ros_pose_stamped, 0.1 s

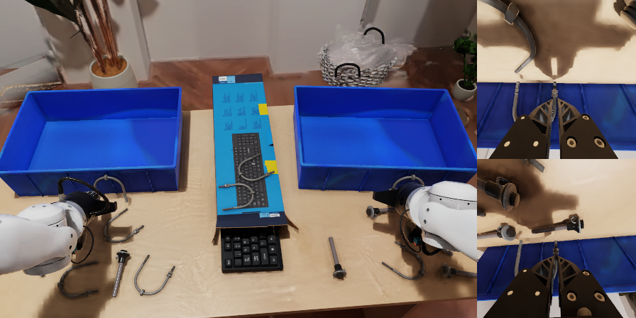R 568 -361 70, 68 -3 -74, 10 99 5, 5. L 571 326 53, 77 2 -64, -3 100 -1, 5. Camera 81 -5 796, 62 0 -78, 0 -100 0
right_pose: {position: {x: 0.5685, y: -0.3613, z: 0.0703}, orientation: {x: 0.058, y: 0.930, z: 0.006, w: 0.363}}
right_gripper: {position: 0.0051}
left_pose: {position: {x: 0.5711, y: 0.3264, z: 0.0532}, orientation: {x: -0.017, y: 0.904, z: 0.004, w: 0.426}}
left_gripper: {position: 0.0049}

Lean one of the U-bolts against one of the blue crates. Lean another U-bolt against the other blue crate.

right_pose: {position: {x: 0.5732, y: -0.3614, z: 0.0582}, orientation: {x: 0.025, y: 0.931, z: -0.005, w: 0.365}}
right_gripper: {position: 0.0000}
left_pose: {position: {x: 0.5739, y: 0.3258, z: 0.0469}, orientation: {x: -0.015, y: 0.904, z: 0.002, w: 0.427}}
left_gripper: {position: 0.0000}
